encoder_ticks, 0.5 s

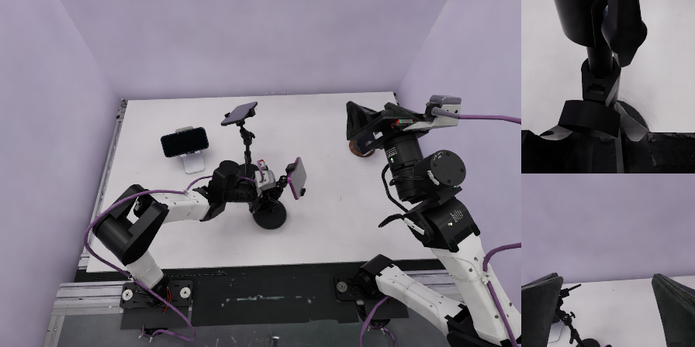R joints 31 44 70 -11 21 11, 245 -224 495, 96 14 26, 22 -93 -29, 87. L joints -41 96 41 31 40 12, 244 -45 97, 11 -94 -32, -99 -13 6, 16. Camera -185 7 963, 52 -1 -85, -3 -100 -1
2402,2543,2845,1927,2292,2177,87,1579,3140,2518,2398,2501,2189,16

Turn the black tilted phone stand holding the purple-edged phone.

2402,2543,2845,1927,2292,2177,87,1601,3228,2563,2475,2662,2223,0
